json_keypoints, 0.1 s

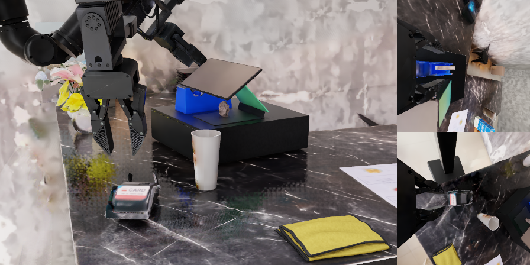R 264 -172 167, 11 29 -95, 95 -32 1, 39. L 525 394 230, 70 23 -68, 31 -95 0, 83. Camera 225 -1017 416, 20 94 -26, 98 -21 -1
{"right": {"points": [251.8, -206.6, 281.1, 236.6, -162.6, 166.7, 292.3, -181.1, 167.2]}, "left": {"points": [440.8, 366.1, 311.5, 540.6, 344.6, 230.0, 508.5, 442.7, 230.2]}}

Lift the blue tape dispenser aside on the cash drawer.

{"right": {"points": [252.1, -206.8, 281.1, 236.1, -162.6, 166.7, 293.0, -181.5, 167.2]}, "left": {"points": [444.7, 366.1, 307.5, 542.9, 344.6, 224.3, 511.0, 441.9, 224.5]}}
